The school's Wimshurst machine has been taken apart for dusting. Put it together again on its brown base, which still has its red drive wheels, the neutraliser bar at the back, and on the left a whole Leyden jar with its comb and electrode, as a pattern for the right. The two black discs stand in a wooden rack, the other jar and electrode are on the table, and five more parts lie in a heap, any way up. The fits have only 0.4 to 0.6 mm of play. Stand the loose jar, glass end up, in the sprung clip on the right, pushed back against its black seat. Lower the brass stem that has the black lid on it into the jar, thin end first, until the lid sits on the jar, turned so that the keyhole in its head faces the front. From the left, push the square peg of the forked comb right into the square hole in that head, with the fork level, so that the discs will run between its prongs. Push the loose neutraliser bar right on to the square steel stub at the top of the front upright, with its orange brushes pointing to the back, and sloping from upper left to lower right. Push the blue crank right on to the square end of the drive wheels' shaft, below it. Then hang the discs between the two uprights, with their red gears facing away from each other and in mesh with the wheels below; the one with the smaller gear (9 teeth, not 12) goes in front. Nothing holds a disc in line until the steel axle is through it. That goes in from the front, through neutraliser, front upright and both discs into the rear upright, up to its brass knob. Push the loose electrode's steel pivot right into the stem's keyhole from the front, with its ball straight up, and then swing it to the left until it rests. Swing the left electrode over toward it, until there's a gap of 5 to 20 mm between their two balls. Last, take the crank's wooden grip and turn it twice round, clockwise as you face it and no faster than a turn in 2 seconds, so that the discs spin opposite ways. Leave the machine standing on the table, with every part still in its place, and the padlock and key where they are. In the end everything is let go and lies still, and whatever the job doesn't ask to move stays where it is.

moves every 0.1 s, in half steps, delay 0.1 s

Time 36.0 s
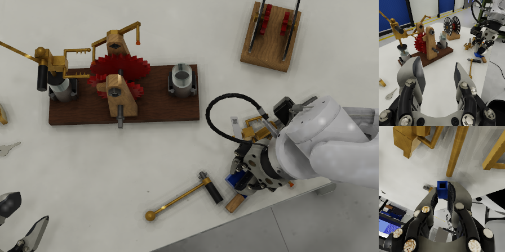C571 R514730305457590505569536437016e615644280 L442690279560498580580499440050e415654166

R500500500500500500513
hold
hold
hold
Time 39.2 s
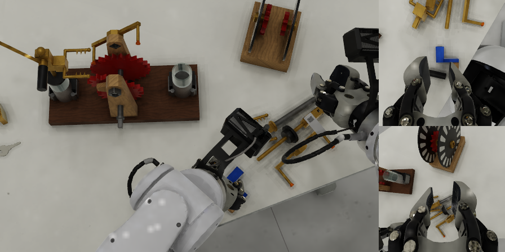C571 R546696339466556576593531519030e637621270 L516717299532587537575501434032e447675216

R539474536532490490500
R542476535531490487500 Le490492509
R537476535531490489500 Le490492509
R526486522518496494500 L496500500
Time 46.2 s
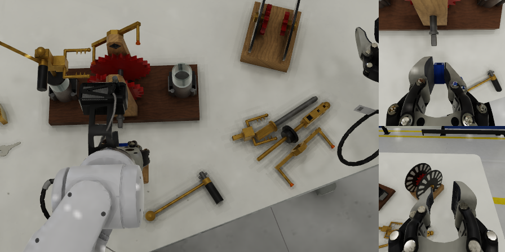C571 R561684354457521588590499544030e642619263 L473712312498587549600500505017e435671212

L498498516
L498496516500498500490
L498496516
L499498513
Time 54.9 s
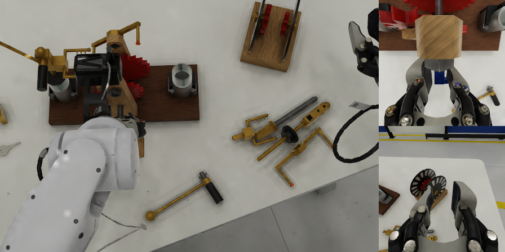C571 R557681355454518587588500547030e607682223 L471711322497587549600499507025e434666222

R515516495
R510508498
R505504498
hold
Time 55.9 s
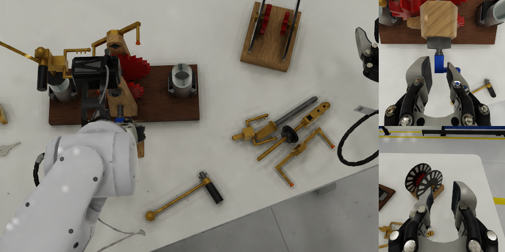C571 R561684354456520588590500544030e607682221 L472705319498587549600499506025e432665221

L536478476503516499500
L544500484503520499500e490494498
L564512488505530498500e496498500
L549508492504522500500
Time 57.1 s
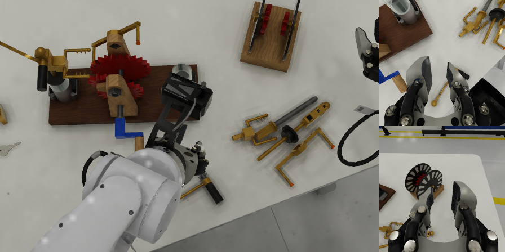C571 R561684354456520588590500544030e607682221 L501706310527582551590498457025e432666220

L554510490503522497500
L553508492505522498500
L565510490505528498500
L551508491503522497500
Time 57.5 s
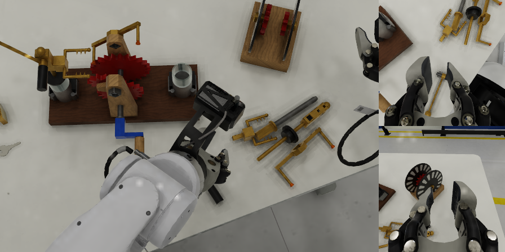C571 R561684354456520588590500544030e607682221 L512708308537580548580499441025e435666222

L545506495505518498500
L549510497504520500500
L551508493503520499500
L538504498503514497500
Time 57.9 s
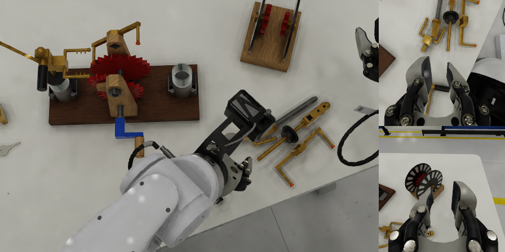C571 R561684354456520588590500544030e607682221 L521710306545578544571499429025e438667224

L527508503503508499500
L519514506
L519512506502504501500
L517510505
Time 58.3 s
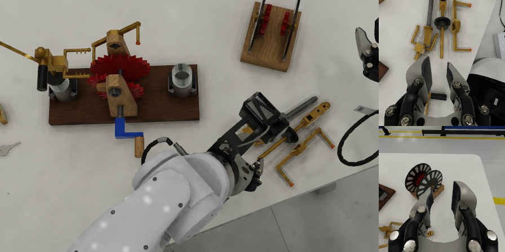C571 R561684354457520588590500544030e607682221 L525713306547577542567500426025e440667226

L515508506
L516508504
L516508504501502498500
L514506504
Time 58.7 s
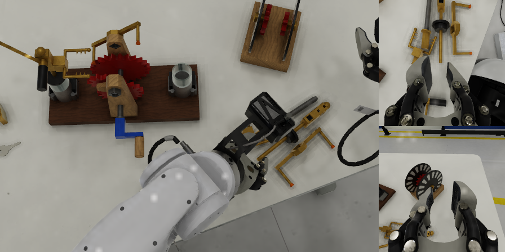C571 R561684354457520588590500544030e607682221 L527715307548577542566500425025e442667227

L506502500
L506498500
L504498500
L504498500
L504498500
L504498500
hold
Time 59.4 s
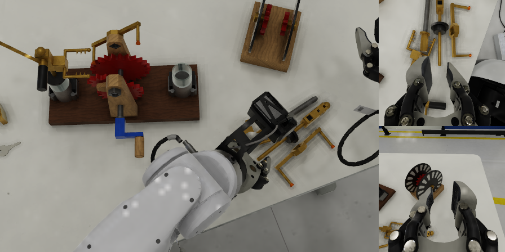C571 R561684354457520588590500544030e607682221 L528715308548577542566500425025e444667228

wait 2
L511514509500502500500
L520526515501504498500
L515524511
L509520510
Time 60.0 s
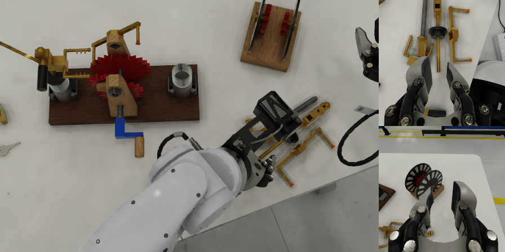C571 R561684354457520588590500544030e607682221 L530718309550576542564500423025e446668229

L511518511
L509516510
L508512508
L506512507
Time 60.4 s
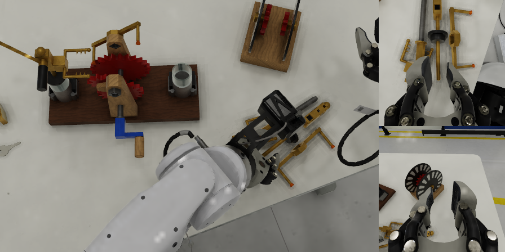C571 R561684354457520588590500544030e607682221 L533722311550576541564500423025e449668230

L506512507
L506512507
L508512508
L505508504
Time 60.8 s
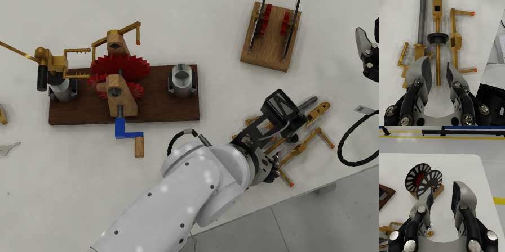C571 R561684354457520588590500544030e607682221 L534724312550576541564500423025e451668231

hold
hold
hold
hold
L499500502500500500475
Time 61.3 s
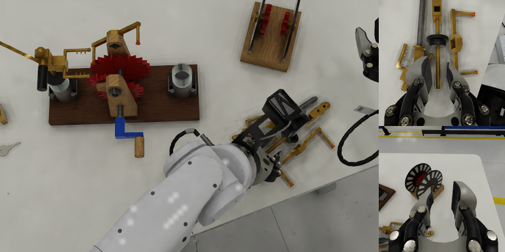C571 R561684354457520588590500544030e607682221 L535725313550576541564500423025e452668232

L499500502500500500475
L500500500500500500487
L500500500500500500494
L500500500500500500494
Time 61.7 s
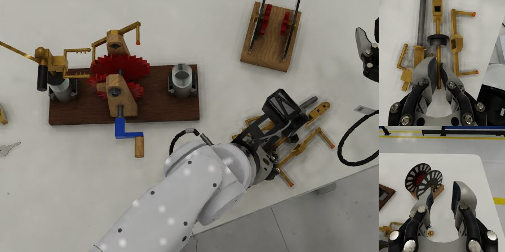C571 R561684354457520588590500544030e607682221 L535725313550576541564500423007e452668232

L500500500500500500494
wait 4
R490500487492498508500 L500476500
R481502477485498515500 L500452500
R474500468479498519500 L484438498515500506494
R469500461475496524500 L466440492530500512494
R467498460476496527500 L458458482532502518494
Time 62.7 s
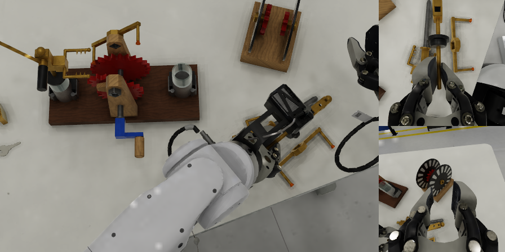C571 R556685348452526584588516545030e604682219 L533716312547575547564508424007e448667231

R469500461476496527500 L455472477532502518494
R467500460474496526500 L455474477532502518494
R469500461475498524500 L455476477531502519494
R467498460477498525500 L457474478533502520494
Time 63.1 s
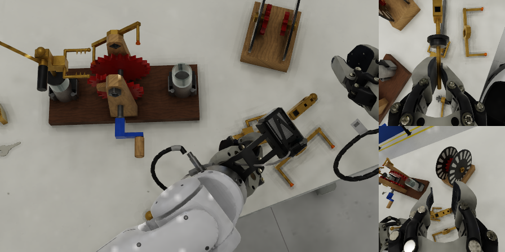C571 R549685339444532577581541542030e600683216 L524710308537567564561534428007e437666225

R467500460474496526500 L457474478534502518494
R467502460474496526500 L457476478532502518494
R469500461476496527500 L457476478531502519494e464496461
R467500460474496526500 L457476478531502519494e467496460
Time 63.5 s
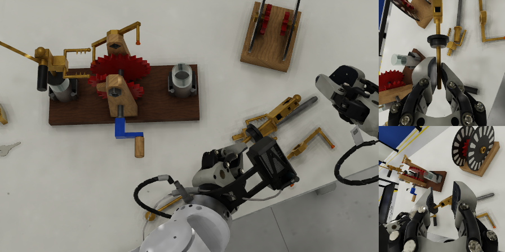C571 R542684331436534569570563534030e596684213 L516705305529554579553560440007e429664219

R469500461475498524500 L458476476530502517494
R469500461474496526500 L458476476532502518494
R467502460474496526500 L457476478532502518494
R469502461474498526500 L457478478531502519494
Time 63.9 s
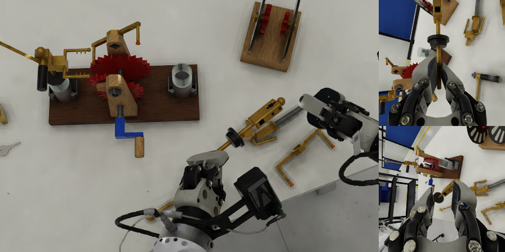C571 R535683322428534560555581521030e591684210 L507700301524536590543579456007e423663212

R467500460474496526500 L456476480531502519494
R467500460474496526500 L457476478532500518494
R467500460474496526500 L455476477532500518494
R468502463477496525500 L465484481524502514494
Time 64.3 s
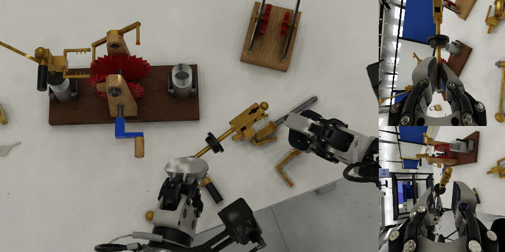C571 R528683314420530552538592505030e586684206 L499695298522516596531592478007e418660207

R469504470481498520500 L473490487515500511494
R473506476482498516500 L480492492511500509494
R477506488489498511500 L489496495507500505494
R478506500494498504500 L494502498e500504489
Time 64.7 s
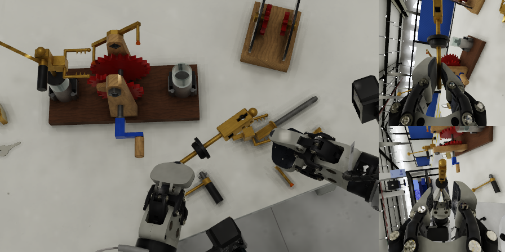C571 R523682309416526547526596494030e582683203 L494693295522507597524596488007e415658204

R481504503 Le502506490
R483502504
R483504504498500504500
R483502504e507502505
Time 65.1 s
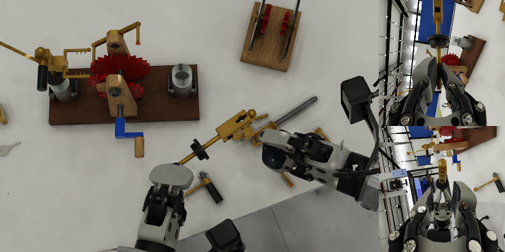C571 R519684309415525546524597491030e580683203 L494693295522506597523597489007e415659202

R485502505e508502506
R490504502
R495502502
hold
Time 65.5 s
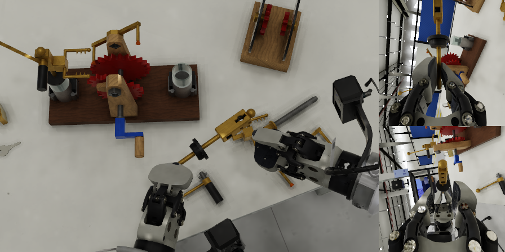C571 R517684309414524546523597491030e581683204 L494693295521506598523597489007e415659202

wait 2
R485506511499498502500
R473510519
R476506516499498502500
R480502511
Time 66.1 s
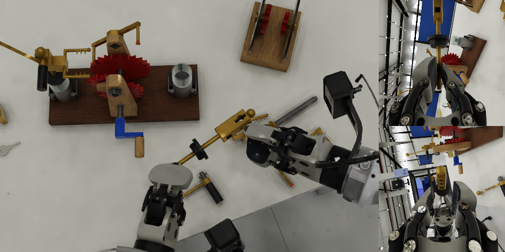C571 R514685311414524545522597490030e580684207 L493693295521506598523597489007e415659202

R480504511
R480504511501498503500
R485502509
R486502507
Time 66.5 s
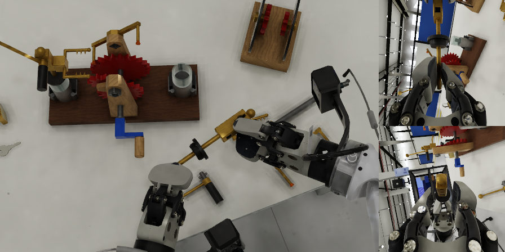C571 R510686314413523544521597490030e578685209 L493693295521506598523597489007e415659202

R485500505
R485500505e507502509
R486502507e509502510
R492504503
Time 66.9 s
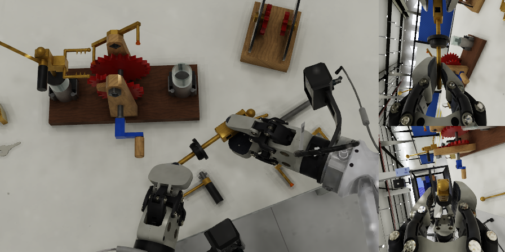C571 R508686315413523544521597491030e578685211 L493693295521506598523597489007e415659202

hold
hold
hold
hold
R500500500500500500470
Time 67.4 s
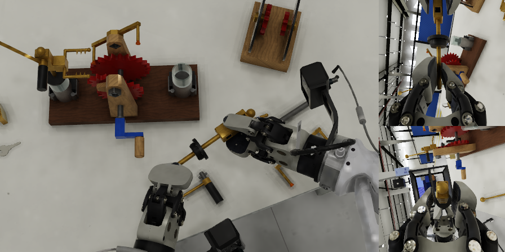C571 R507687315413523544521597491030e578685212 L493693295521506598523597489007e415659202

R500500500500500500470
R500500500500500500483
R500500500500500500485
R500500500500500500485
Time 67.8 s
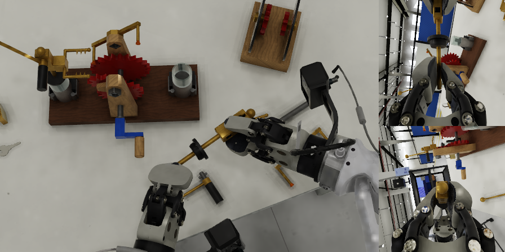C571 R507687315413523544521597491016e578685212 L493693295521506598523597489007e415659202

R500500500500500500485
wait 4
L500500500500500500514
L500500500500500500513
L500500500500500500510
hold
hold
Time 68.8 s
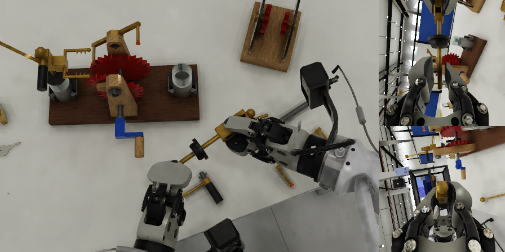C571 R507687315413523544521597491016e578685212 L493693295521506598523597489018e415659202

hold
L494500474
L488498450
R494492508506500490490 L472502438493502491500
R489486517513500479490 L458502439489506480500
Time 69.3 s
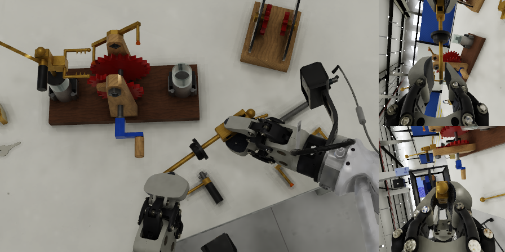C571 R507687316414524544523597491016e579685212 L492692289522505597525596489019e413657198

R490482513510500487490 L467504465492502488500
R489482517513500484490 L465506485491502485500
R485482526518502473490 L462502493488508471500
R480470528521500470490 L447502497488508471500
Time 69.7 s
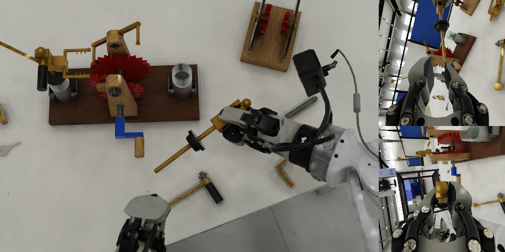C571 R505686319418533547537593499016e580686217 L486692282528508596539590481019e407649191

R480468528524500469490 L445500501488506471500
R481470531524500469490 L444500500488506471500
R477470529522500468490 L444500500488506471500
R479472530522500468490 L443502502487506473500
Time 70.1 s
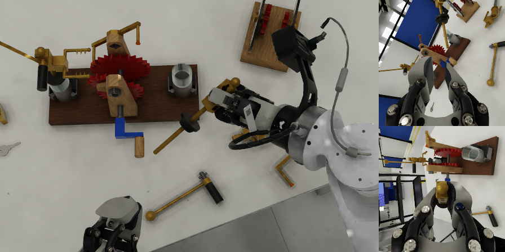C571 R502683326428544554558581511016e582686227 L477691281536509593558576470019e403641186

R477472529522498468490 L445502501488506471500
R479474530522500468490 L445502501488506471500e496478474
R477472529522500468490 L446502499486506470500
R477474529522500468490 L444504498486506470500
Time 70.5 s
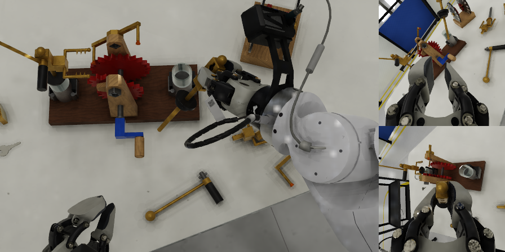C571 R498679332440551562575562522016e583684240 L468690281545508589571557459019e401635182

R479472530522500468490e476482553 L444504498486506470500
R481474531522500468490e467482547 L444504498486506470500
R475472529521500470490 L446502499488506471500
R477474529519500469490 L445500501488506471500
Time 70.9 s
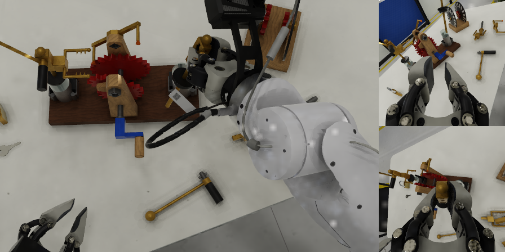C571 R495675338454553571588538529016e579680252 L458690280552506585579534449019e400632180

R479472530520500467490 L447500502488506471500
R489482521514502482490e469490513 L464500504494502484500
R489486517512500486490e466496499 L470502505495502487500
R489492517510502480490 L473498502493504480500
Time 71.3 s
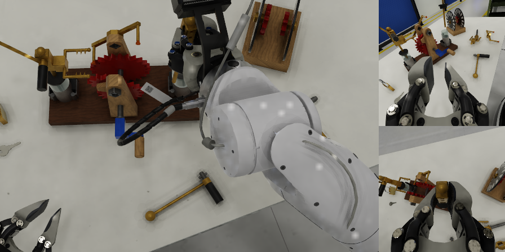C571 R492672344464552578593517532016e575676260 L450690279556503582581516444019e400632180

R489488517510502480490 L468500504492502482500
R489488511508500490490 L481500503496502490500
R493502506504500495490e483504489 L488500504499502493500
R496510505504500495490e484508482 L490500502499502493500
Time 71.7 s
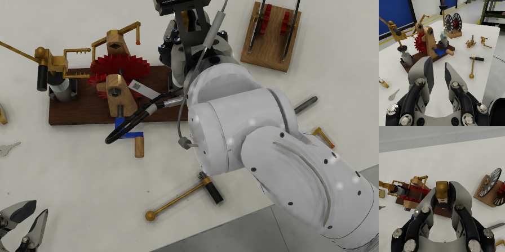C571 R491671347470550581595505532016e572675262 L445690279559500581581505441019e400633181

R497518503 L490500504498500495500
R500516504502500496490 L490498502498500495500
R498514504502500494490 L490498502499502493500
R498514504 L490500504499502493500
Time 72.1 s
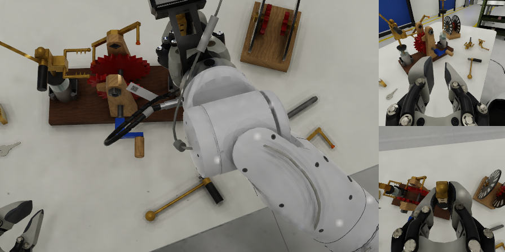C571 R491673348471550582595502532016e570676259 L444690279560499580580500440019e400633181

R499510502e490504487 L494500504
R500504500e489504489 L497500503
hold
hold
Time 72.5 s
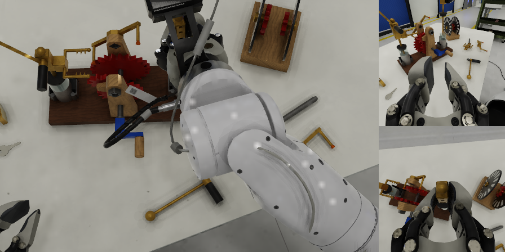C571 R490675348472549582595501532016e569676258 L442690279560498580580498440019e400634182

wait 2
R502516501
R504532502503502499490
R503550499
R503554497
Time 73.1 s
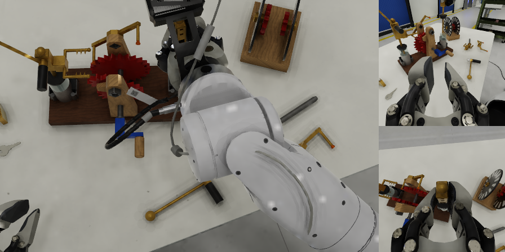C571 R491677348472548583595501531016e570677257 L442690279560498580580498440019e400634182

R503536497
R503530499
R500530500
R501534498e495508481
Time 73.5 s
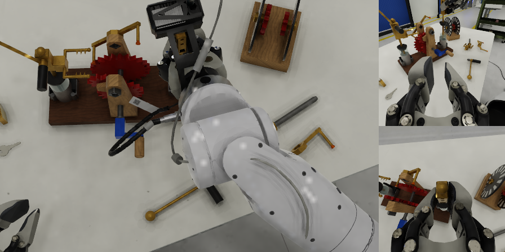C571 R491685348473548583595500531016e571679254 L442690279560498580580498440019e400634182

R500524500e494506484
R500518500
R500516500
R501516498
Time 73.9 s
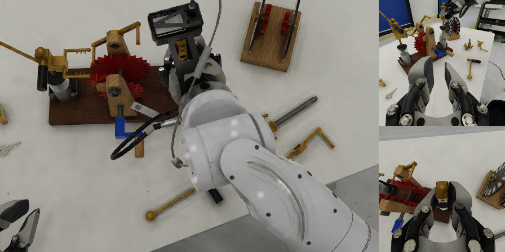C571 R491690348473548583595500531016e570680251 L442690279560498580580498440019e400634182

R501516498
R500516500
R500514500
R500508500
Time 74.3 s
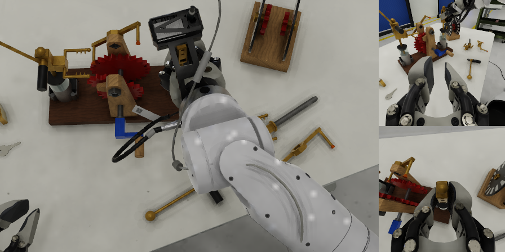C571 R491693348473548583595500531016e571680250 L442690279560498580580498440019e400634182

hold
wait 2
R498502499
R499506497
R501506498
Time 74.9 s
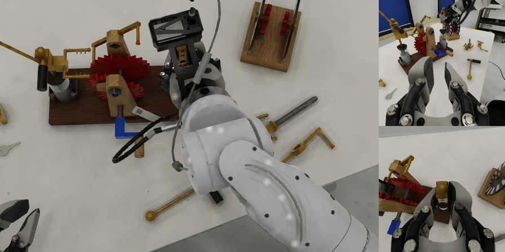C571 R491694348473548583595500531016e571680249 L442690279560498580580498440019e400634182

R500506500
R500504500
R500504500
R500504500
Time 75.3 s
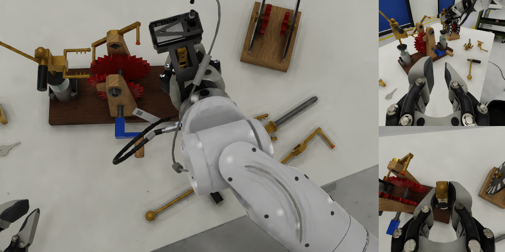C571 R491695348473549583595500531016e571681249 L442690279560498580580498440019e400634182

hold
R500504500
hold
R500504500
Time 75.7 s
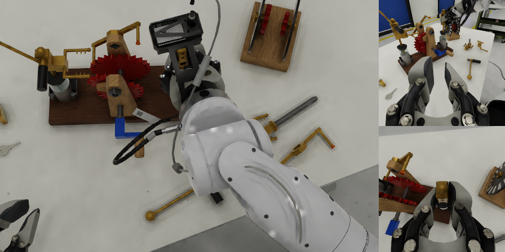C571 R491696348473549583595500531016e571681249 L442690279560498580580498440019e400634182

R500504500
R500506500
R500506500
R500506500
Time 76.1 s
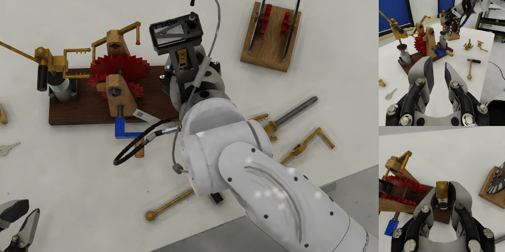C571 R491696348473548583595500531016e571681249 L442690279560498580580498440019e400634182

R500508500
R500506500
hold
hold
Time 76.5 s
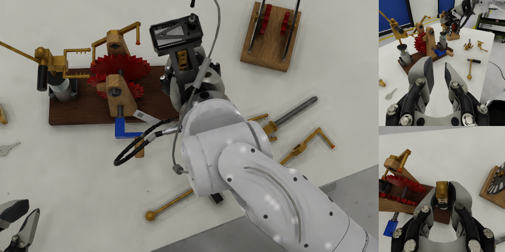C571 R491697348473548583595500531016e571681248 L442690279560498580580498440019e400634182

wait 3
R500502500500500500514
R500500500500500500511
R500500500498500499509
hold
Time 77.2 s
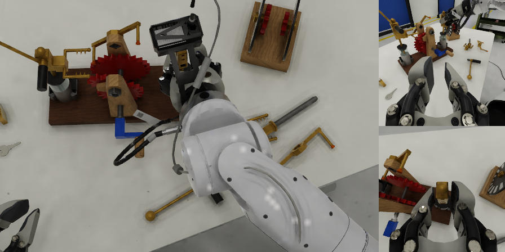C571 R491697348473548583595500531025e571681248 L442690279560498580580498440019e400634182

hold
hold
hold
R507486479 L527502513494506508514
R514474456 L554506527489510515514
